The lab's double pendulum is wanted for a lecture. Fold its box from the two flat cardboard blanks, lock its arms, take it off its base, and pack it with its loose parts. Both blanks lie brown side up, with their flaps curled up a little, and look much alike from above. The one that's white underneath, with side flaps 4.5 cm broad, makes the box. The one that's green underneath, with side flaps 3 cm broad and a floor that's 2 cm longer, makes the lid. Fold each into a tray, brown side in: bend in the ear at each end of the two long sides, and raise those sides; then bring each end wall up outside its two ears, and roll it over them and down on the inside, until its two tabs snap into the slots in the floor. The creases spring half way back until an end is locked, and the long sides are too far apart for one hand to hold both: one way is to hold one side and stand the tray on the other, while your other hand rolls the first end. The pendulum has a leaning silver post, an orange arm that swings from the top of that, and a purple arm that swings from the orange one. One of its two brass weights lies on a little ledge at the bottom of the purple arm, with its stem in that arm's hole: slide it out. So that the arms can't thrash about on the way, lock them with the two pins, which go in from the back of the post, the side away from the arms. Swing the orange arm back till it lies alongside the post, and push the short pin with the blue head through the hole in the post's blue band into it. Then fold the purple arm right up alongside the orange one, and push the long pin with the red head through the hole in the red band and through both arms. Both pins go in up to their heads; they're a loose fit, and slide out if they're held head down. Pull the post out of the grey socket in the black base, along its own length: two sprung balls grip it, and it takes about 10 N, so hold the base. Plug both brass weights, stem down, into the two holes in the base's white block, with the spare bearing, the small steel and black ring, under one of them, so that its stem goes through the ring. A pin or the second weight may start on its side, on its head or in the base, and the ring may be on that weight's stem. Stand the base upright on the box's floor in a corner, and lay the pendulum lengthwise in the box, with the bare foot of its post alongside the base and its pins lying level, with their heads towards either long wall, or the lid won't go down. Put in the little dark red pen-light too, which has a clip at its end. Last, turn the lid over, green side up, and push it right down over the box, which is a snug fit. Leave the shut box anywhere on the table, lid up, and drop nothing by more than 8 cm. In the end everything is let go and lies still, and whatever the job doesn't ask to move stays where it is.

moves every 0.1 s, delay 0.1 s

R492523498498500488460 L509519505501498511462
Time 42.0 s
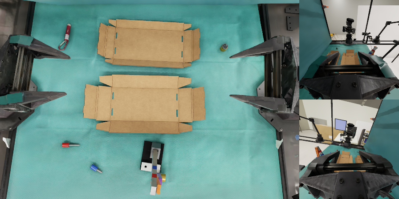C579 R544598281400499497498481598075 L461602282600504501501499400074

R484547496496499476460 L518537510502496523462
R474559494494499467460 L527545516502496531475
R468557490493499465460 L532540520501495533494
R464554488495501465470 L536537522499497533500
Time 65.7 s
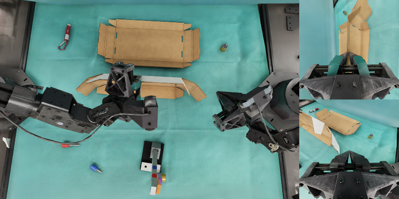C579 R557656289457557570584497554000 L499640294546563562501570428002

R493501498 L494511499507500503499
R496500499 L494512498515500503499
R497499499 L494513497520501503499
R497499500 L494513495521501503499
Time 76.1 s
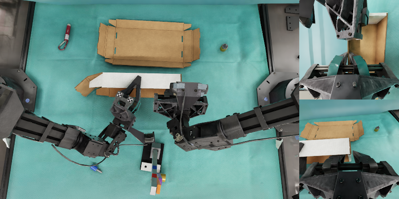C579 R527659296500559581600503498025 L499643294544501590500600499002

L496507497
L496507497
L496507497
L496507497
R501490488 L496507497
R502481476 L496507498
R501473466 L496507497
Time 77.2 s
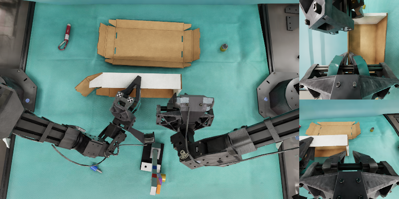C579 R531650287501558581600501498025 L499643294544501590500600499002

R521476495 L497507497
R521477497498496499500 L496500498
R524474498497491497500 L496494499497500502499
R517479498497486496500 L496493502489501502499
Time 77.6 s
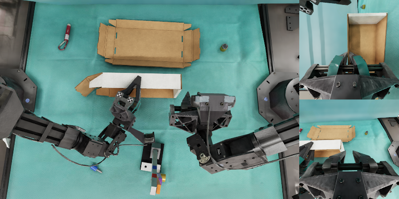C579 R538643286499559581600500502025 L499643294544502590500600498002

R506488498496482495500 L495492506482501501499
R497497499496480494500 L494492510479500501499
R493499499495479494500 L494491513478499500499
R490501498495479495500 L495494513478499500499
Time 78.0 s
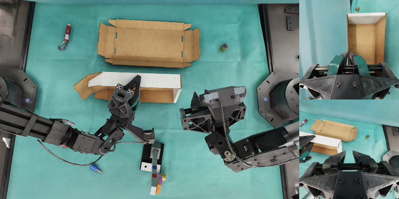C579 R539639285485564575596491527025 L498642295545525586497596473002

R489502499496479495500 L495496513478499500499
R487503500496480495500 L495501511478500500499
R487503501496480494500 L495503511478500500499
R488503502495480494500 L495505510478500500499
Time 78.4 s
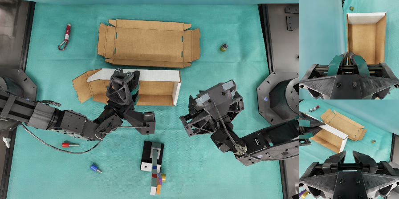C579 R536641284473569568586485549025 L498644298544545578498587451002

R488503502495480494500 L495506509478500500499
R487503501495480495500 L495507508478500500499
R487504500495481495500 L495509507478500500499
R488504500495481495500 L495512505478500500499
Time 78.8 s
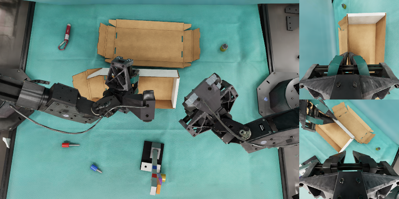C579 R531643284463575554565480573025 L497648301544566560497568427002

R488503500494481494500 L496513504478499499499
R488503500494481494500 L496514503477500499499
R487503500494481495500 L496514503477500499499
R487504499494481495500 L497515500477500499499
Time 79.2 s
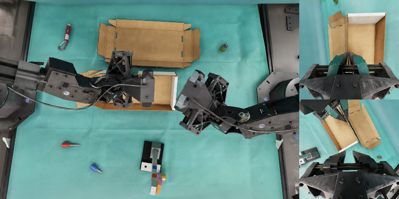C579 R527645283458582540542478588025 L496654302544580540497546411002

R487502499493482495500 L497517499477499499499
R487502499493483495500 L497519496477499499499
R486500498494485496500 L497520495479498499499
R486498498494489499500 L496517496484498500499
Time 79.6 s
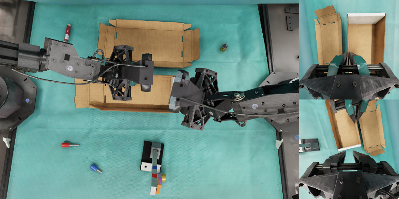C579 R524648283459588526517480596025 L496660301544588519497522403002

R487498498495491499500 L496516496487498500499
R488498498496492499500 L497514496488499500499
R488498498496493500500 L496513498489499500499
R488498498496494500500 L496513498490499501499
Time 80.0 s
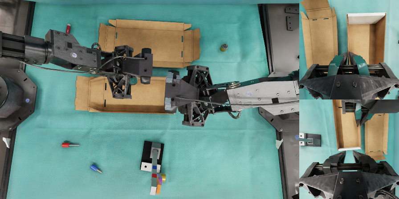C579 R522649282460590518503482598025 L496664300545589506497508400002

R489498499496495500500 L497511499492499500499
R490497499497498501500 L497511499494498500499
R491496499497501502500 L498510499497499500499
R492496499498501503500 L498508500
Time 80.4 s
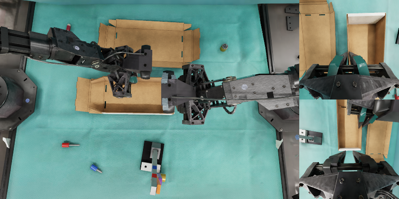C579 R522649282462591514498484599025 L496667300544590500499501400002

R492496499498501502500 L497505500
R492496500498501502500 L497504500
R494496500 L497503501
R496498500 L497503501
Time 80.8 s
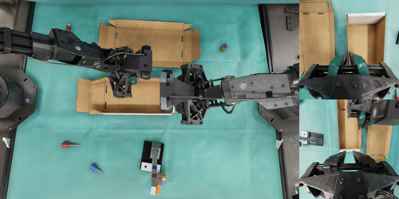C579 R520648281460591513499485599025 L496668299544590500499501400002

R498499500 L497503500
L497503501
L498502500
L498502500
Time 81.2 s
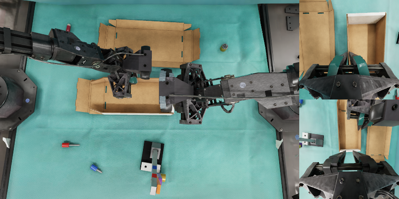C579 R520648281460591513499486599025 L495668300544590500499501400002

hold
hold
hold
R489510500500500500475 L499500500500499500523
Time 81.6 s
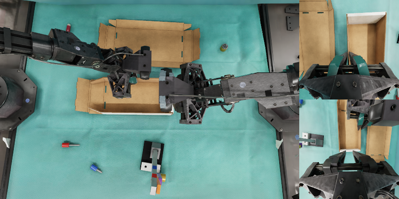C579 R520648281460591513499486599025 L495668300544590500498501400002

R479521500500502500475 L499500500500500500523
R472528501500502500487 L501500500500500500516
R480520502 L502498500
R480519502500502501500 L502498500
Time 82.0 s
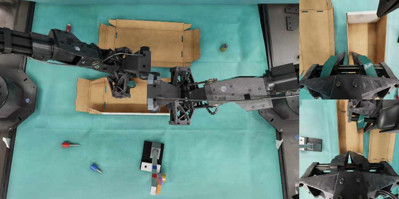C579 R512656281461591513500486599000 L494669300544590500498501400024

R477523502 L502498500
R474527502500502501500
R483529501 L502498500
R491529501 L502498499
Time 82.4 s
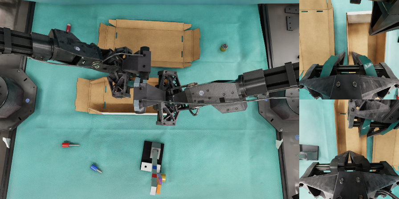C579 R505666282461591514502486599000 L494669300544590500498501400024

R497521500 L495486500
R500513500 L490471500
R502508500 L487460500
R504508500 L474469500500500500500
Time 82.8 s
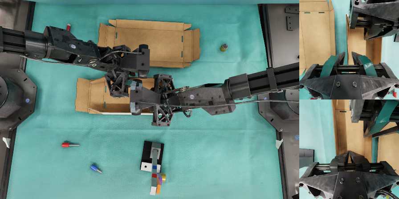C579 R503671282459590514502486599000 L492662299544590500498501400024

R504508501 L463480499500501502500
R504508501 L457488498
R505510500 L456491498501502503500
R507512501 L455493499501502503500
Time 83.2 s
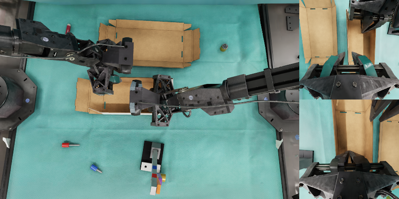C579 R502672282458590514502486599000 L480656299542591500498500400024

R508514501500501497500 L458494498500502503500
R509513501500501497500 L469497499
R509513501500501497500 L474499498
R509512501500501497500 L476500497500501501500
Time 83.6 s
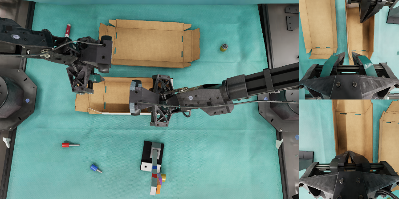C579 R501672282457589514502486599000 L469654299540592499497501400024

R510512500500501496500 L478499498
R510513500500501496500 L481500499500501502500
R510513500500501496500 L484500498
R510513500500501496500 L486501499
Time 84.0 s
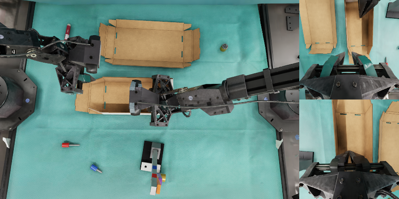C579 R501672282457589514502486599000 L463652298540592499496501400024

R510512500500501496500 L487502499
R510513501500501496500 L488502499
R510513501500501496500 L488503499
R511513500500501496500 L489503498500501502500
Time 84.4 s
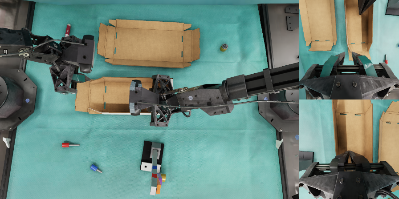C579 R501672282457589514502486599000 L459652298540592499496501400024

R510513501500501496500 L491503499
R510513500500501496500 L494503499
R511513500500501496500 L495504499
R510513501500501496500 L496504499
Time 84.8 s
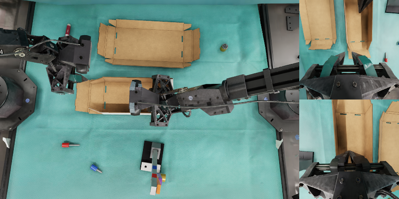C579 R501672282457589514502486599000 L458652298539592499495501400024

R511513501500501496500 L497504500
R510513501500501496500 L497503499
R510513501500501496500 L497504500
R510513501500501496500 L498503500
R510513501500501496500 L499502499
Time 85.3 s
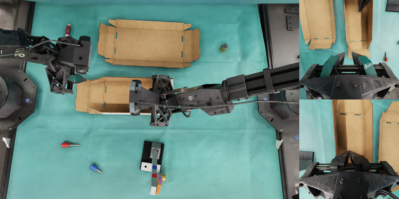C579 R501672282457589514502486599000 L457652298538592499495501400024

R511513501500501496500
R510512500500501496500
R510513500500501496500
R510513500500501496500
R510513500500501496500
R510513500500501496500
R511513500500501496500
R510512501500501496500
R510513501500501496500
R511513501500501496500
R510512500500501496500
R510513501500501496500
R510513500500501496500 L507509509500497500477
R511513501500501496500 L514518517500495500477
R510513500500501496500 L512521515500496499489
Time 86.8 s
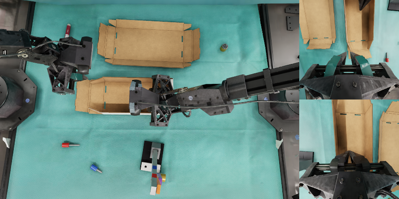C579 R501672282457589514502486599000 L458656299537593500497501400000

R510513500500501496500 L509518509
R510513501500501496500 L505518504
R510512501500501496500 L501521501
R510513500500501496500 L502513492
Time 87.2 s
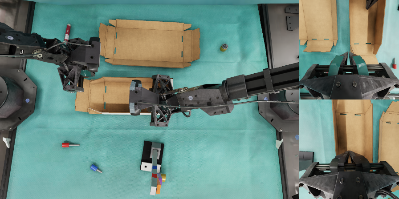C579 R501672282457589514502486599000 L461663302538592501499501400000

R511513501500501496500 L504506483
R510512500500501496500 L509501476
R510513501500501496500 L512500475
R510513500500501496500 L506487485500500500500
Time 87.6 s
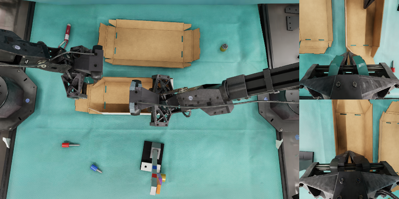C579 R501672282457589514502486599000 L462665295537593500501500400000

R510512500500501496500 L502473495500499499500
R510513500500501496500 L500473493495486499500
R510513501500501496500 L500480486490473499500
R510512501500501496500 L501488479488467499500
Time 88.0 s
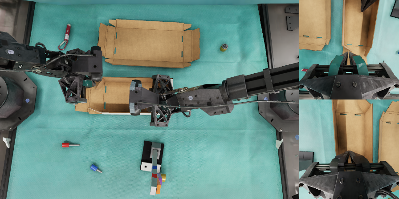C579 R501672282457589514502486599000 L461660292536593500513495401000

R510513501500501496500 L503491476488465499500
R510513501500501496500 L502493476488465499500
R510513500500501496500 L502492476488465499500
R510513500500501496500 L500494476487465499500
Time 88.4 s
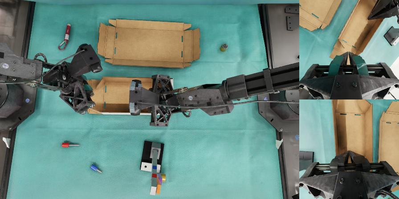C579 R501672282457589514502486599000 L461659283534594501562478425000

R510513500500501496500 L501493475487465499500
R510513500500501496500 L501493476487465499500
R511513501500501496500 L501494476487465499500
R510513501500501496500 L502494476487465499500
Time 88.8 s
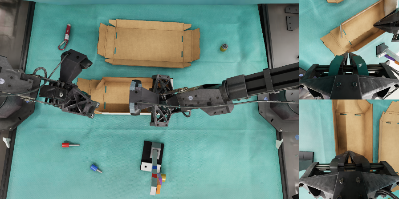C579 R501672282457589514502486599000 L460659274533594500589469467000

R510512500500501496500 L502494475487465499500
R510513500500501496500 L503502484493479499500
R510512500500501496500 L503511493498493499500
R510513501500501496500 L503516499
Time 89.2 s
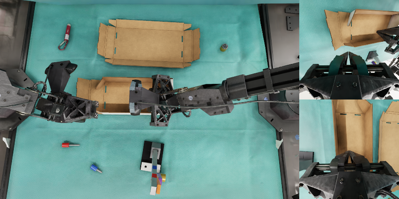C579 R501672282457589514502486599000 L460660267534594500594466499000

R510513500500501496500 L500520501
R510513500500501496500 L502514510
R510513500500501496500 L504507520
R510512500500501496500 L508502526
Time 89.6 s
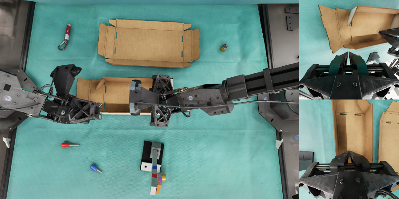C579 R501672282457589514502486599000 L461664268535594499594465499000

R510512501500501496500 L511501526
R511513501500501496500 L506489515
R510513500500501496500 L502476505
R510513501500501496500 L487474505496502495500
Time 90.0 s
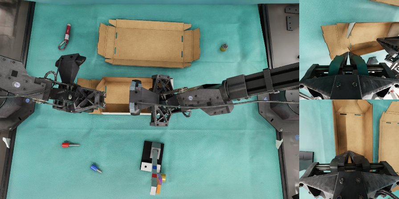C579 R501672282457589514502486599000 L462663276533594500594467500000

R511513501500501496500 L476476509493505491500
R510513501500501496500 L465486517489504490500
R510513500500501496500 L460492519487503490500
R510513500500501496500 L458497519486502490500
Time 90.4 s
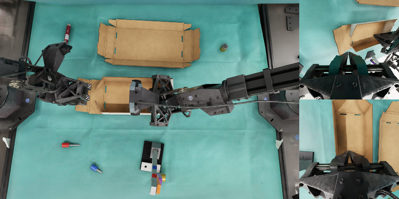C579 R501672282457589514502486599000 L452657280543590488590456494000

R511513501500501496500 L458499517485502489500
R510513500500501496500 L472516510488500493500
R510513500500501496500 L486530504492498496500
R511513501500501496500 L494526496495499499500
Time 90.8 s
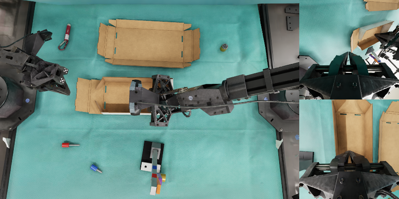C579 R501672282457589514502486599000 L442661285551583476585447496000

R511513501500501496500 L497513498497498500500
R510513500500501496500 L498504498
R510513500500501496500 L498502498
R510513500500501496500 L497502498
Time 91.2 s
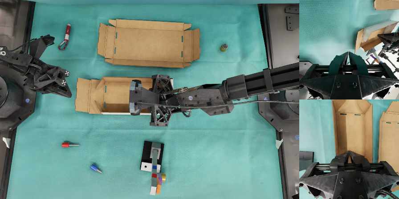C579 R501672282457589514502486599000 L442664285552582476584446499000

R510513501500501496500 L497502499
R511513500500501496500 L498501499
R510513501500501496500
R511513500500501496500
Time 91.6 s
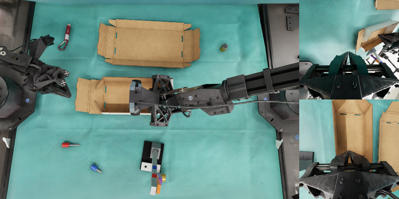C579 R501672282457589514502486599000 L441664285552582475585447499000

R510513500500501496500
R510513500500501496500
R511513501500501496500 L505508499
R510513501500501496500 L511515500
R510513500500501496500 L513512500
R510513500500501496500 L515505499
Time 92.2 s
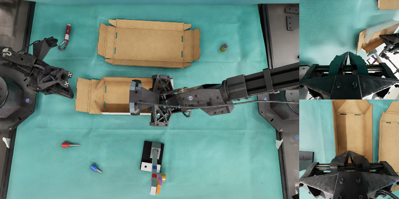C579 R501672282457589514502486599000 L443668284551582475585448499000

R510512501500501496500 L515495501
R510513500500501496500 L513489501
R510512500500501496500 L518493501501500497500
R510513500500501496500 L523498501501501496500
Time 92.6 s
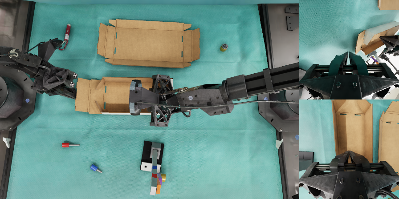C579 R501672282457589514502486599000 L446667284551582475585448500000

R510513501500501496500 L527503501501501495500
R510512501500501496500 L527503501500500495500
R510513500500501496500 L521501501500499496500
R511513500500501496500 L519498501500499495500
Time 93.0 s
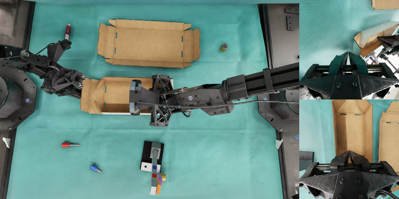C579 R501672282457589514502486599000 L453670284553581475583445500000

R510512501500501496500 L518495501501500494500
R510513500500501496500 L518493501500500494500
R510513500500501496500 L514493500500500496500
R511513501500501496500 L513494500500500496500
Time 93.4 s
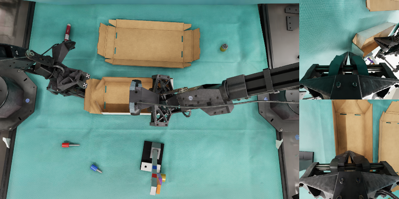C579 R501672282457589514502486599000 L456669285557578475581441500000

R510513500500501496500 L513493499501501495500
R510513501500501496500 L515493500501501495500
R510513500500501496500 L515492499501501495500
R510512500500501496500 L514492499500500495500
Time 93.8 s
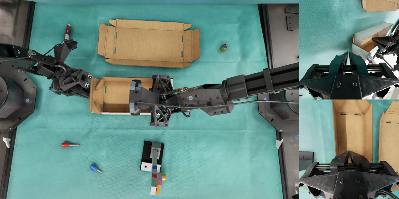C579 R501672282457589514502486599000 L458669285559577476579439500000

R510512500500501496500 L511493499500501496500
R511513501500501496500 L508494499500501497500
R510512500500501496500 L507495499
R510513500500501496500 L507495500
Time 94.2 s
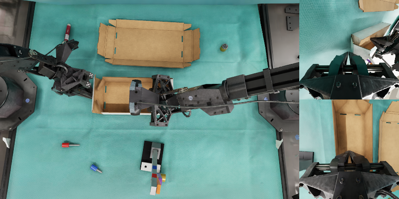C579 R501672282457589514502486599000 L460668285561576475578438500000

R510513501500501496500 L507494500
R510513500500501496500 L505496500
R510512500500501496500 L503497500
R510512500500501496500 L502498500
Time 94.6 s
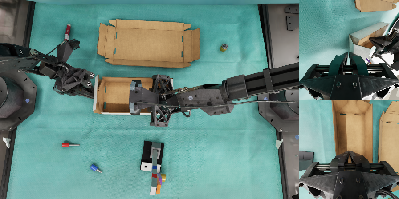C579 R501672282457589514502486599000 L461668285561575475577436500000

R510513501500501496500 L501498500
R510512501500501496500
R511513500500501496500
R510512500500501496500
R510512501500501496500
R510513501500501496500
R510513500500501496500
R511513500500501496500 L500500500500500500533
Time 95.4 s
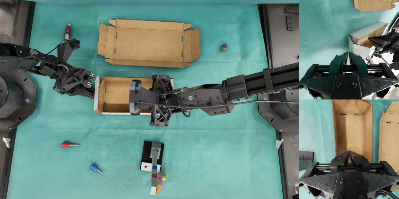C579 R501672282457589514502486599000 L462667285562575475577436499000

R511513500500501496500 L500500500500500500533
R510512501500501496500 L500500500500500500524
R511513501500501496500 L500500500500500500506
R510512501500501496500
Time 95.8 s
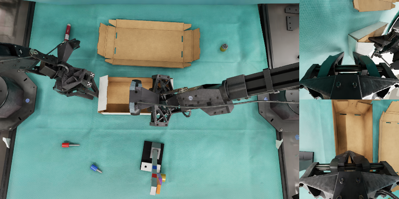C579 R501672282457589514503486599000 L462667285562575475577436499032

R510513500500501496500
R510513501500501496500
R510513501500501496500 L500493500500500499500
R510512500500501496500 L500486500500500497500
R510513500500501496500 L505484500500500497500
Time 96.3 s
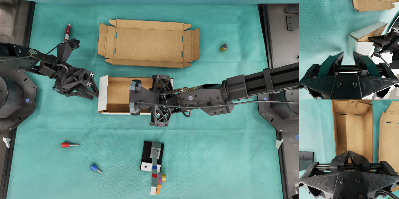C579 R501672282457589514503486599000 L462665285563574475576435499032

R510512501500501496500 L510487501
R510512500500501496500 L515493501
R510513500500501496500 L518499500
R510513501500501496500 L515505500501501508500
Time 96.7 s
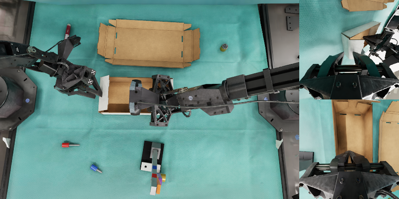C579 R501672282457589514503486599000 L466661285565572475574433499033

R510512500500501496500 L511508500501500515500
R511513501500501496500 L507509501502501519500
R510513501500501496500 L504510502503503520500
R510513500501500496500 L501511502503504521500
